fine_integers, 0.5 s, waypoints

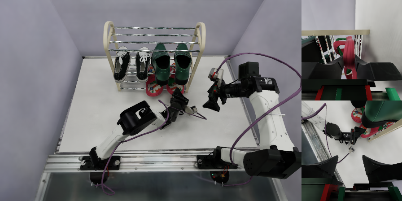R 254 -230 242, 34 69 -64, 90 -44 -1, 88. L 399 -129 75, 88 -47 -7, -8 1 -100, 30. Camera -115 41 855, 50 0 -86, -1 -100 0
25350,-22987,24161,-21182,-13104,-9902,8773,39892,-12926,7511,-9984,16210,-15257,3035

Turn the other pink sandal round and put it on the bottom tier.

25323,-22984,24152,-21182,-13104,-9902,8784,40376,-12423,5643,-10176,15938,-15341,5292
